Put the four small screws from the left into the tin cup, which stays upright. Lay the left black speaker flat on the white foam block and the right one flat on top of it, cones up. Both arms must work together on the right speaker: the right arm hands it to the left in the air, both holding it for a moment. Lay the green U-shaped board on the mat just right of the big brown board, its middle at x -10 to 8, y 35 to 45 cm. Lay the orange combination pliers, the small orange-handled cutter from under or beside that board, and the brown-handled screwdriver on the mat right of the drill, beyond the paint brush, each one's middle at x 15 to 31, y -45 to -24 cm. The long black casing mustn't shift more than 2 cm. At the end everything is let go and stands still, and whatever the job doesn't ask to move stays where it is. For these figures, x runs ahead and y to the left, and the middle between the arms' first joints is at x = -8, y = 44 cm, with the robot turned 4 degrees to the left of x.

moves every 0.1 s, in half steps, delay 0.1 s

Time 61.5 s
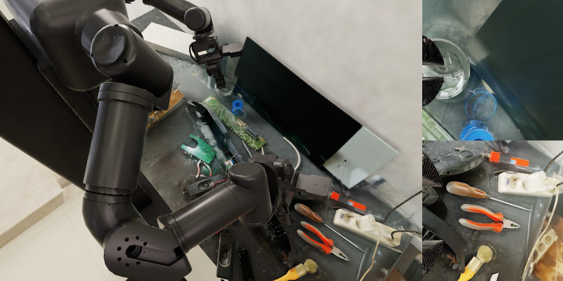C562 R563695295546587481461500408069e464615265 L512728439530595499504498400015e428628468

L455400464483496503500
L443398455481496504500
L426414442481494507500e439512522
L415432434480492510500e437524512
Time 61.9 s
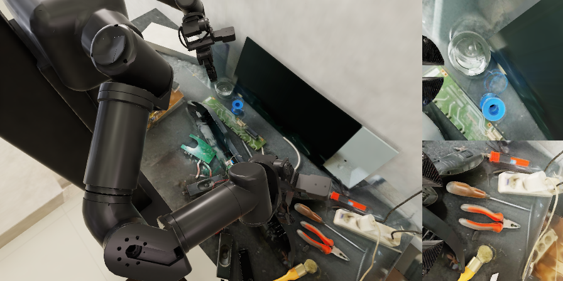C562 R563695295546587481461500408069e464615265 L501708432527596490508487401015e418627476

L402462421478490513500
L401478419479488515500
L393500414481488518500
L393512417483488519500
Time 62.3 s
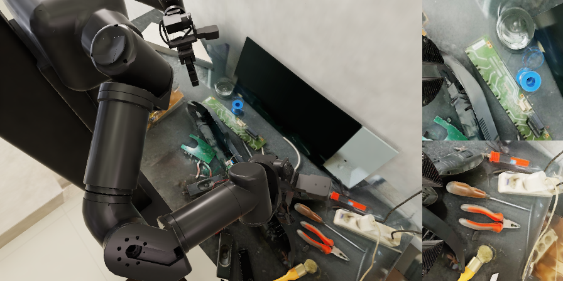C562 R563695295546587481461500408069e464615265 L482701417518596478518474405015e405631477

L387522416484488521500
L386524414485488523500
L386526414486486524500
L386526414488486523500
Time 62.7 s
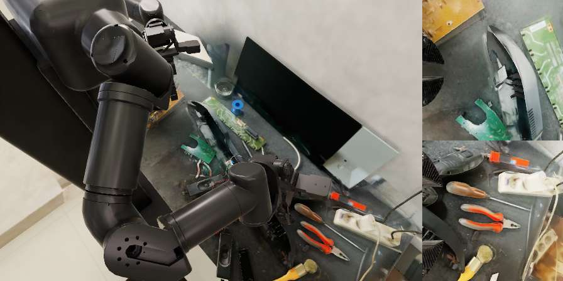C562 R563695295546587481461500408069e464615265 L460704401507595470531469410015e393638473

L385528415491486524500
L385530415490486527500
L387536416495486526500
L389542419501486525500
